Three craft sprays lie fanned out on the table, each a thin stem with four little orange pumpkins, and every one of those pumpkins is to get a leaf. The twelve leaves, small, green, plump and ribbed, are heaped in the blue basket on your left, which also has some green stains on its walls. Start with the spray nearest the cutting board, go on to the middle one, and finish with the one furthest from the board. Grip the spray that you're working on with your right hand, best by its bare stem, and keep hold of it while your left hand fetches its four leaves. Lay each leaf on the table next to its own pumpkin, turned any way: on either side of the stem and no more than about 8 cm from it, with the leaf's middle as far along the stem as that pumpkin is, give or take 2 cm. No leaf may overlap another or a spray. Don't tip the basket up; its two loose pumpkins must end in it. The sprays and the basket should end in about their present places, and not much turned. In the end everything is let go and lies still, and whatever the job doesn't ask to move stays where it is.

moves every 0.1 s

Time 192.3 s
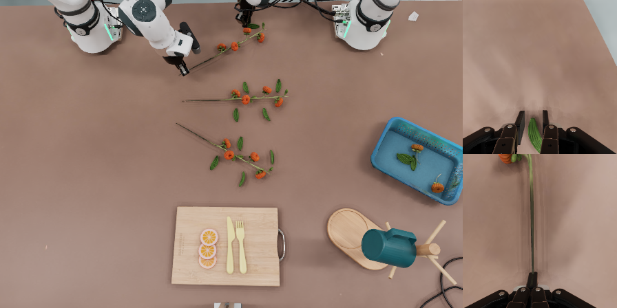C570 R451764428517598510547500412001e388603439 L510764485500600501552499585025e579608455

L504436495
L509423480499498499500
L515420466497496499500
L525433445496493499500
L533447431496491499500
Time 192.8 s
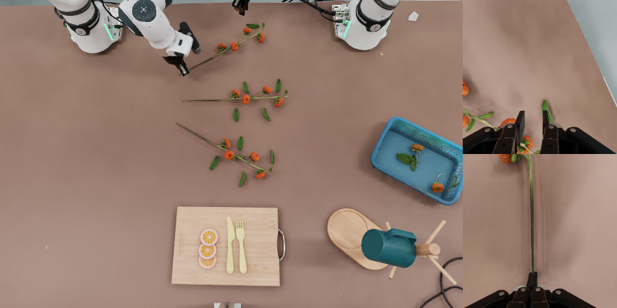C570 R451764428517598510547500412001e388603439 L508741478500600503547498588025e596599459

L539467419496487499500
L541481413498485499500
L541491411499483499500
L539496412500482499500
L537498415501480499500
